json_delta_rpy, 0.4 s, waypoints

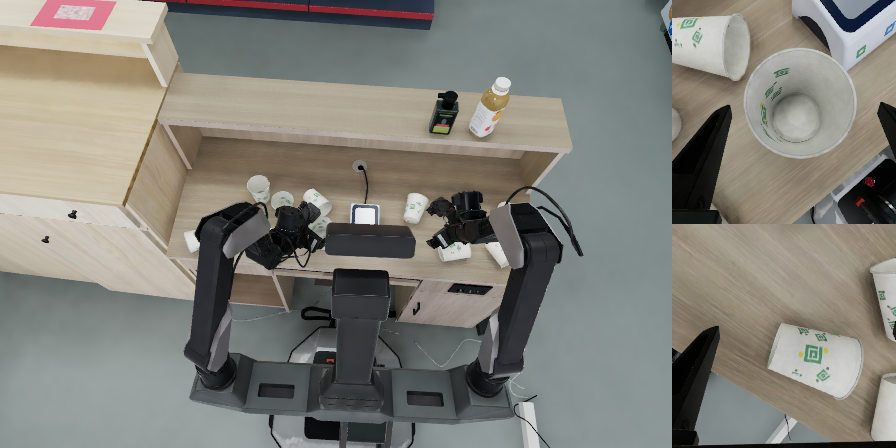R 373 -272 128, 44 13 -89, 58 -79 17, 106. L 368 102 132, 58 -49 -64, -64 -77 1, 90. Camera -142 45 1158, 46 0 -89, 2 -100 1

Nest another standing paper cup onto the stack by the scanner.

{"left": {"position": {"x": -4.3, "y": 48.8, "z": 24.8}, "rotation": {"roll": -1.6, "pitch": 0.5, "yaw": -3.3}}}
